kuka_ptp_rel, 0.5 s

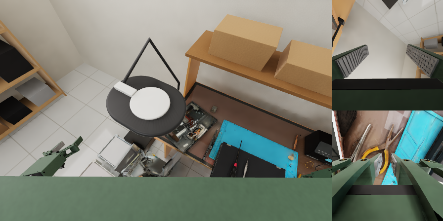R joints 85 -60 103 82 30 -85 -5, 228 -726 22, -1 0 -100, 18 98 0, 22. L joints -46 -16 156 -140 82 79 49, 374 434 230, 84 -1 -54, -15 96 -25, 85. Torso joints 319. Base. Camera 117 0 866, 56 0 -83, 0 -100 1

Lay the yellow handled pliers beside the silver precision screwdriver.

R: PTP_REL {A1 0.13, A2 -0.10, A3 -0.12, A4 -0.57, A5 0.08, A6 0.43, A7 -0.28}
R: GRIP(0.0)
